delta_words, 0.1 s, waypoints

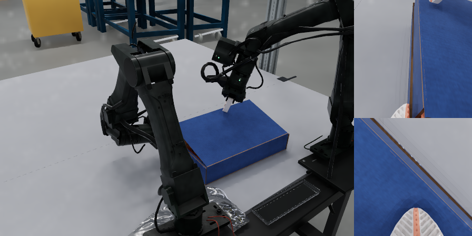R 158 512 919, -27 96 5, 23 1 97, 0. L -8 551 849, 84 23 50, 53 -9 -85, 10. Camera 625, 0 51 86, 100 0 0

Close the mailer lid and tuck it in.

R down 7 away 2 tipaway 0 L left 1 up 4 near 1 tipaway 1 tipleft 2 close 4
